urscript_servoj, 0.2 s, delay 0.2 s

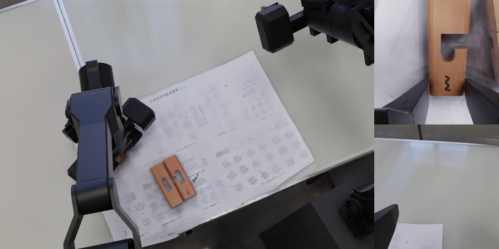R joints 1 70 73 -44 0 1, 353 -227 265, 75 0 -66, 0 -100 0, 86. L joints -17 111 76 -57 0 -42, 326 129 18, -3 1 -100, 42 -91 -2, 26. Camera 55 122 909, 28 -15 -95, -48 -88 0
servoj([0.0091, 1.2234, 1.2696, -0.7679, 0.0059, 0.0119]) # right
rq_move(0) # right
servoj([-0.2992, 1.9432, 1.3245, -0.9863, -0.0050, -0.7372]) # left
rq_move(179) # left

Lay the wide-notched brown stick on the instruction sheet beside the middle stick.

servoj([-0.3268, 1.8847, 1.4231, -1.1415, -0.0029, -0.7495]) # left
rq_move(195) # left
